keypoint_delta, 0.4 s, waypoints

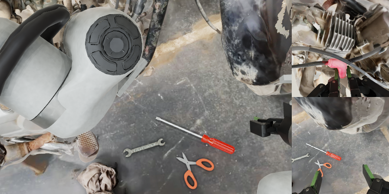R 308 788 250, -4 88 47, 99 -1 10, 88. L -151 610 369, -34 79 51, -56 27 -79, 18. Camera 1183, 0 93 36, 100 0 0

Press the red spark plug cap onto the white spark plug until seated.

L511496499513494518493502490
